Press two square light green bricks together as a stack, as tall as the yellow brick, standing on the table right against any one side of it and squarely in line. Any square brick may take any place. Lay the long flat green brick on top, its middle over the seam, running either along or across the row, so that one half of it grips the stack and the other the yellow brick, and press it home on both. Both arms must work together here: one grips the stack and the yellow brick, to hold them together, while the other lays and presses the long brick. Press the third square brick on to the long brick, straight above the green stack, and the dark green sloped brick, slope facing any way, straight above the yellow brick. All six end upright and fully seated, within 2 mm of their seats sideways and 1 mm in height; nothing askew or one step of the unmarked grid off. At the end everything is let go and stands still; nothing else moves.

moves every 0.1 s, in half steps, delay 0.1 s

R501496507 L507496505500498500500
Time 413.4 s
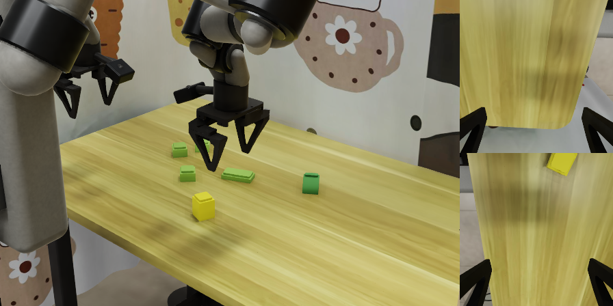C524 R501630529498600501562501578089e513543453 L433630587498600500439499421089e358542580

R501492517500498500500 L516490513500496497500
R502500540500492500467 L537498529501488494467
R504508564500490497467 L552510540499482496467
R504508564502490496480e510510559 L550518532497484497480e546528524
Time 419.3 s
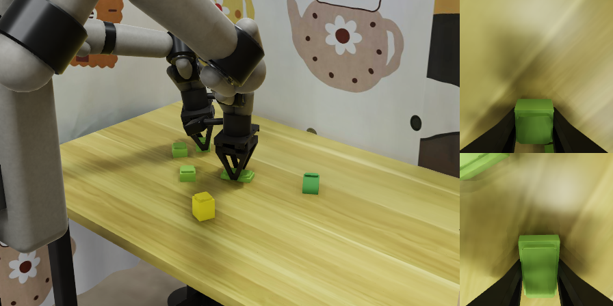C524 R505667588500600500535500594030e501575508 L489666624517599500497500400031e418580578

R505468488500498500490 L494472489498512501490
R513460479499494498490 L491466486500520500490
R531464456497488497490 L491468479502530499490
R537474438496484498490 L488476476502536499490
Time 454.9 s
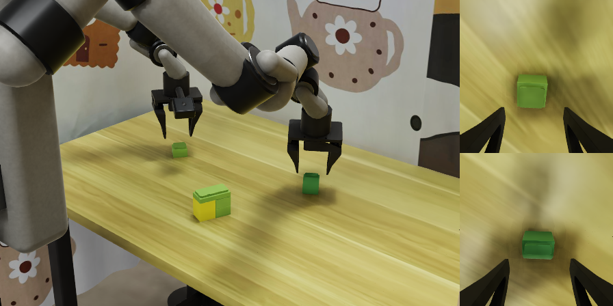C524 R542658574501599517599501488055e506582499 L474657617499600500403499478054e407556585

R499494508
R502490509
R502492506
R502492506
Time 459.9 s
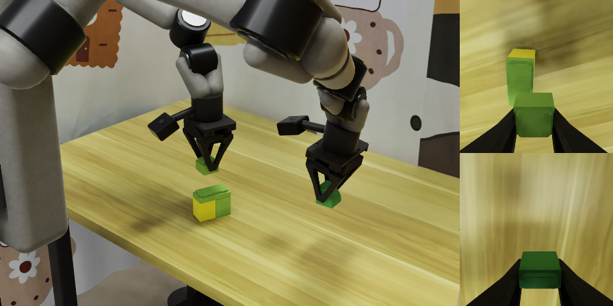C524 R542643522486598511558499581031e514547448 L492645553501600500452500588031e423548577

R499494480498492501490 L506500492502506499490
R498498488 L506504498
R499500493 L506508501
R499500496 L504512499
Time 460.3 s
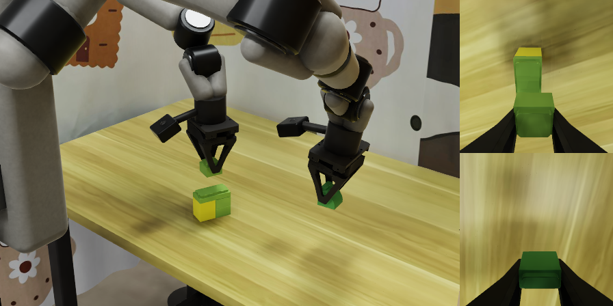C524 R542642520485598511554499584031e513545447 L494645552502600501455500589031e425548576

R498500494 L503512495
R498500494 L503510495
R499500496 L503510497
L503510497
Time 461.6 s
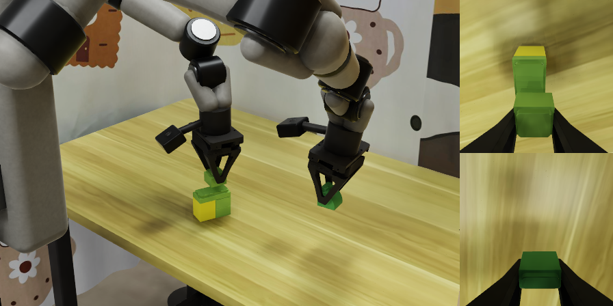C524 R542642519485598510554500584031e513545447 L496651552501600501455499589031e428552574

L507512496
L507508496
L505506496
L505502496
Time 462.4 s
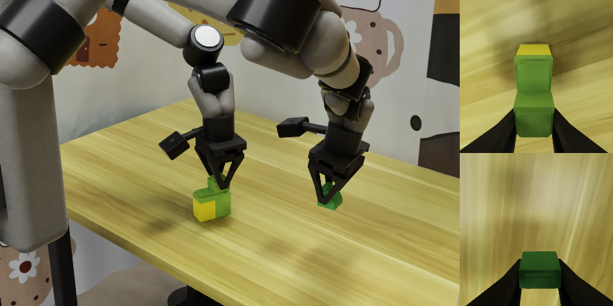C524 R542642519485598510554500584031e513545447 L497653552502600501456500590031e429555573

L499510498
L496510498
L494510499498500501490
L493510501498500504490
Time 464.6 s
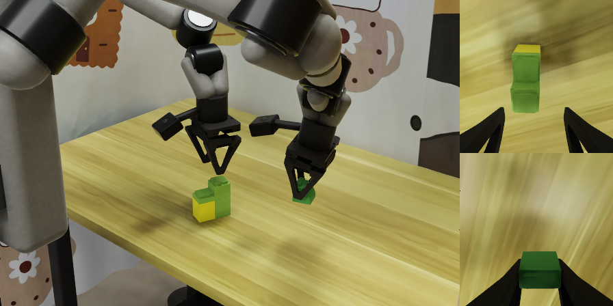C524 R531643523483598507537500593031e513546448 L494645553501600499453501588055e424547576

R451498525502474499490 L451478548501476502500
R445498530501472502490 L450482559506472501500
R452498527502474499490 L447484552503472500500
R448498528502472499490 L441484551500472500500
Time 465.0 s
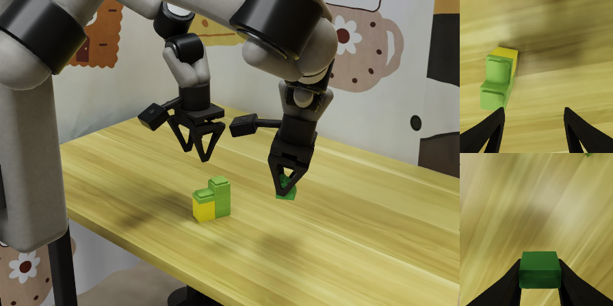C524 R523643527483598503521500598031e514547449 L485642560501600499439501579055e415543580

R443498529503472500490 L442484558503470500500
R446498529502472499490 L442484558503468500500
R448498528500472500490 L444484551502470499500
R445496530501472502490 L444484554502470499500
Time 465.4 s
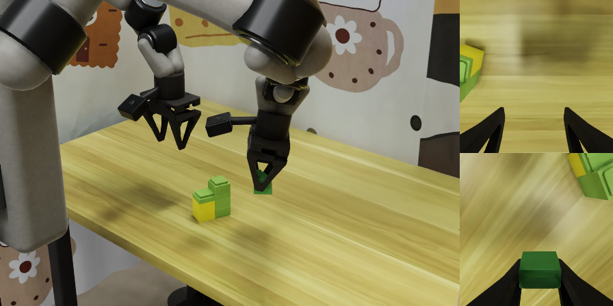C524 R514643531483599501504500600031e515549452 L474640569500600500427500568055e405538583

R445496530503472500490 L442484553502470499500
R446498529502472499490 L444482551502470499500
R445498530502470499490 L444482551500470500500
R441496533503470500490 L444482554502470499500
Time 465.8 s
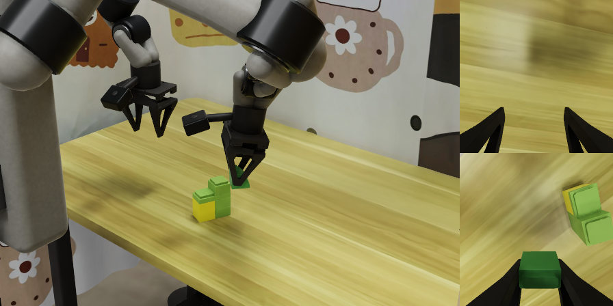C524 R503643536483599497483500599031e516554456 L461638579499600500414500551055e392533583

R445496530503472500490 L451484548502474499500
R451500525502474499490 L466488534502480499500e459492495
R457502523500478500490 L479490525502486499500e472498497
R461502522501480502490 L487490516502490499500
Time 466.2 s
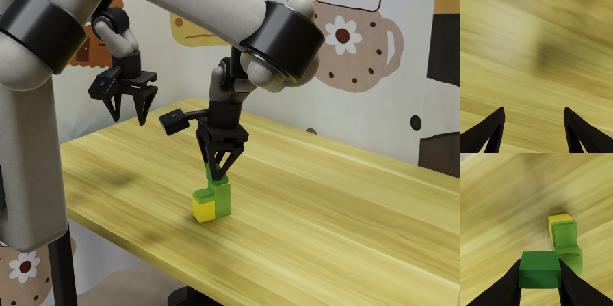C524 R493643541484599494465500594031e516558462 L452636587500600500407500537055e383530582

R477502516503488500490 L488496510500494500500
R486506509502492499490 L494498505
R487510506500494500490 L498498501
R489514506
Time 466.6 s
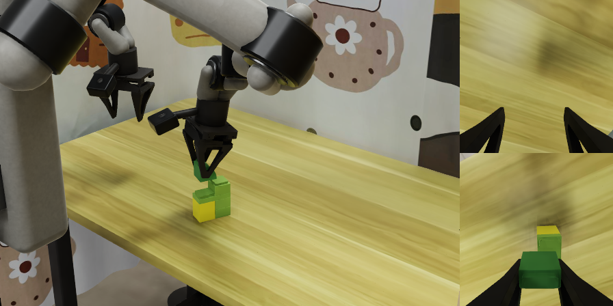C524 R489643544484599494458499591031e516560465 L451635588501600500406501535055e381530581

R495516507
R498516504
R495516504
R497514505
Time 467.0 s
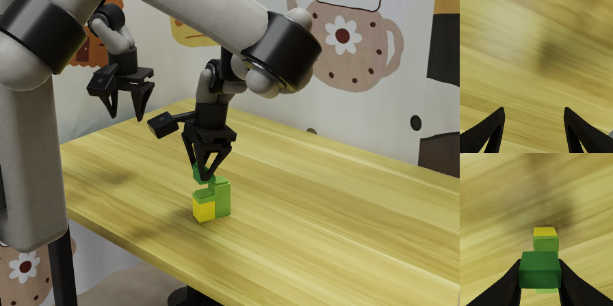C524 R488645545485599493456499590031e516562466 L451635588501600500406501534055e381530581

R497514505
R497512505
R497508505
R497504503
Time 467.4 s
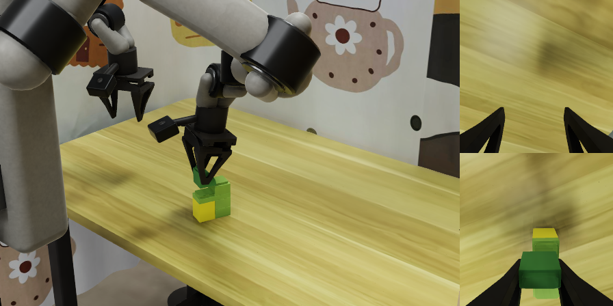C524 R489647545485599493456500590031e516564467 L451635588501600500406501534055e381530581

R497502503
R495502504
R495502504
R495502504
R498500504
R498500504
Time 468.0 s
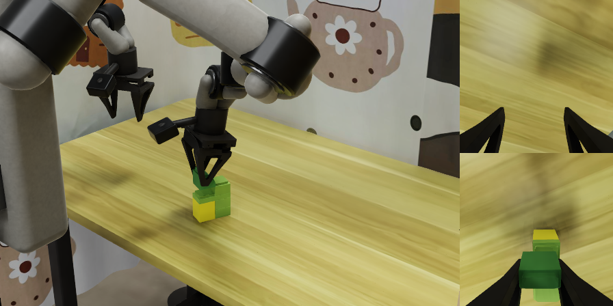C524 R488648545485599493456500590031e516564467 L450635588501600500406501534055e381530581

hold
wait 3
R498506501
R496510501
R497514503
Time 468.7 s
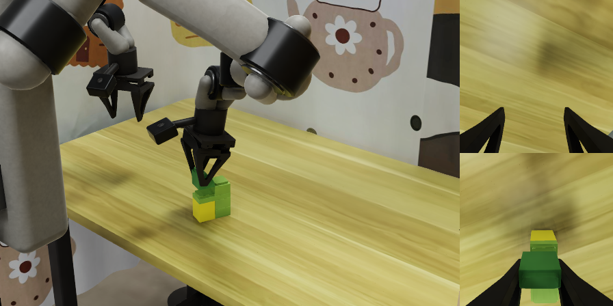C524 R488648546484599493456499590031e516565468 L450635588501600500406501534055e381530581

R503516503
R503518503
R503516503
R501512504
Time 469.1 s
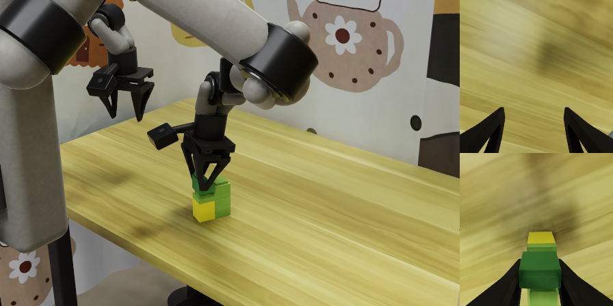C524 R488651546484599493456499590031e516566468 L450635588501600500406501534055e381530581

R501508502
R500506500
R500504500
R500506500
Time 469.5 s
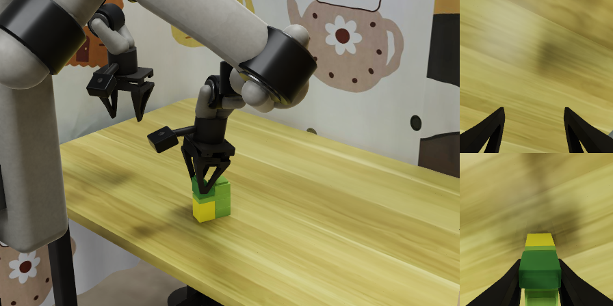C524 R488653547484599493456499590031e516568469 L450635588501600500406501534055e381530581

R502506499
R502508499
R500510497
R501512494
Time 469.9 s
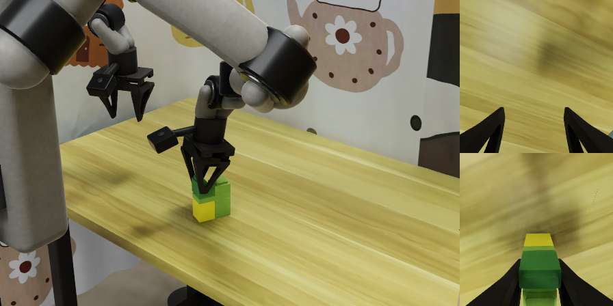C524 R488653547484599494456499590031e515568470 L450635588501600500406501534055e381530581

R504514492497502500490
R502510490496502501490
R504512489493502501490
R504512489494502499490
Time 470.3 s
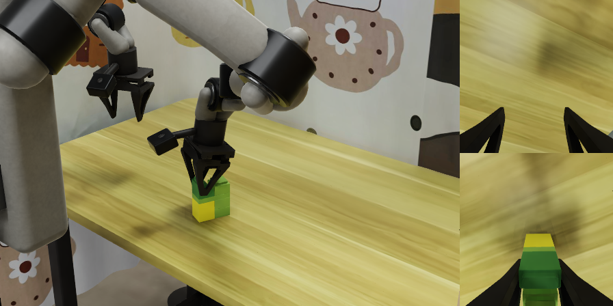C524 R488654547484599494456499590031e515568470 L450635588501600500406501534055e381530581

R502510490
R504510489
R503510487
R503510487
R504510489
R504510489
R503510487
R501506494497500500521
R501500502500500500521
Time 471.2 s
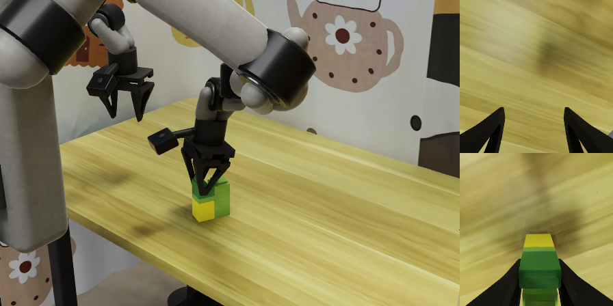C524 R488654547484598493456499590031e515569470 L450635588501600500406501534055e381530581

R500490500500500500519
R500478500
R503456495
R511440488
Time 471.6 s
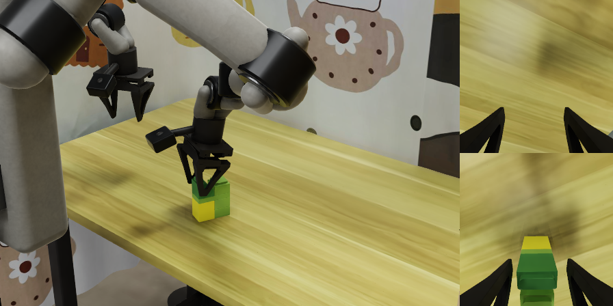C524 R486652547483598494456498590049e515567469 L450635588501600500406501534055e381530581

R521436469497500497540
R529440453497502497540
R536448439497502497527
R534454438497502497507
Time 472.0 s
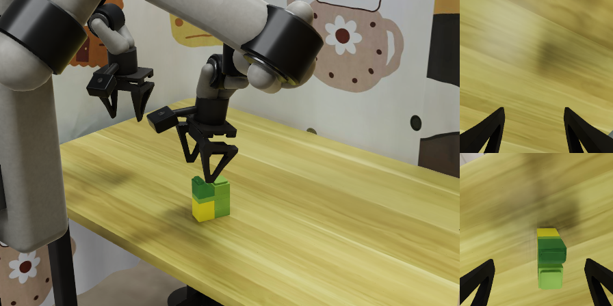C524 R488642543482598494456498590083e516559464 L450635588501600500406501534055e381530581

R526466453
R518476465
R506488482
R501492492
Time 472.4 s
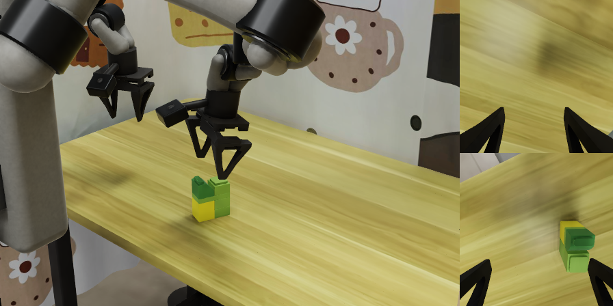C524 R494635534484599493457499590089e515550456 L450635588501600500406501534055e381530581

R499496496
R497496497
R499496498
R499496498
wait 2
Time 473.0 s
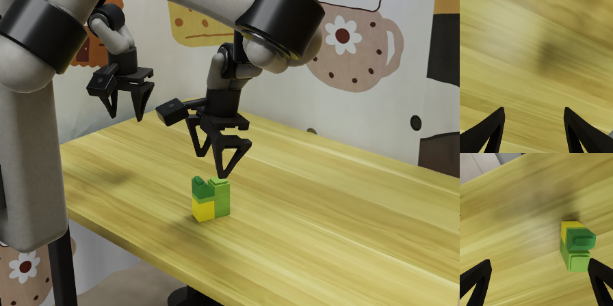C524 R493635533484599493457499590089e515549455 L450635588501600500406501534055e381530581

hold
hold
hold
hold
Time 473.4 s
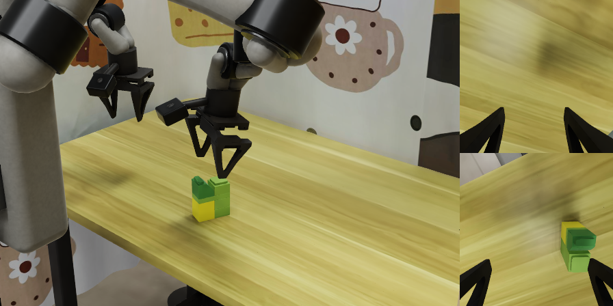C524 R493635533484598493457499590089e515549455 L450635588501600500406501534055e381530581

hold
hold
hold
hold
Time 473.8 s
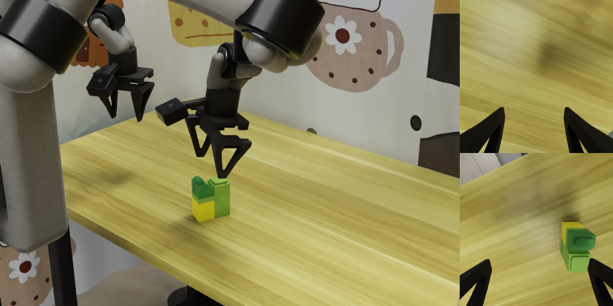C524 R493635533484598493457499590089e515549455 L450635588501600500406501534055e381530581

hold
hold
hold
hold
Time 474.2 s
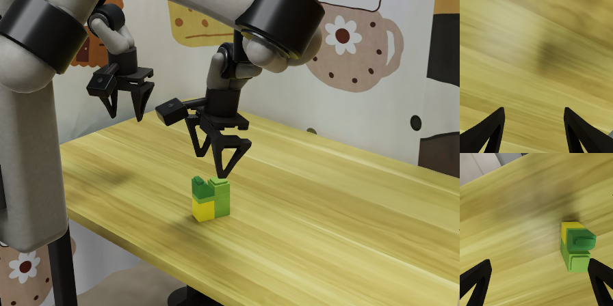C524 R493635533484598493457499590089e515549455 L450635588501600500406501534055e381530581

done
